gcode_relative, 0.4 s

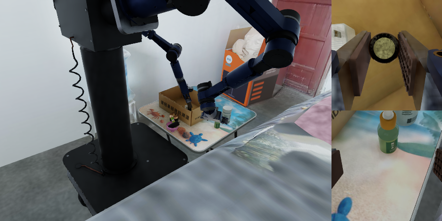R 428 -222 98, 66 34 -67, 45 -89 -1, 73. L 457 -1 85, 28 -19 -94, -51 -86 2, 22. Camera -423 -823 786, 55 65 -53, 76 -65 0

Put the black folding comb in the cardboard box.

T1 G91 G1 X0.0 Y0.0 Z0.0 A0.0 B0.0 C0.0 S75.4
T2 G91 G1 X0.2 Y-0.7 Z0.3 A0.1 B-0.2 C-0.1 S37.3
